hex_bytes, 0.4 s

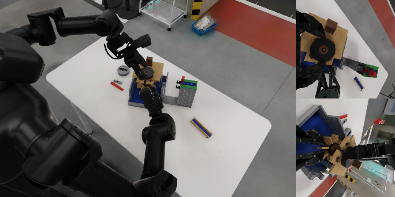R 1 903 670, -15 39 91, 89 -34 30, 15. L -11 823 717, 50 86 3, 7 -1 -100, 74. Camera 976, -1 83 56, 100 1 0

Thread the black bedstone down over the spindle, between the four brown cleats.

800800800800800800D767EC802815800800800A80
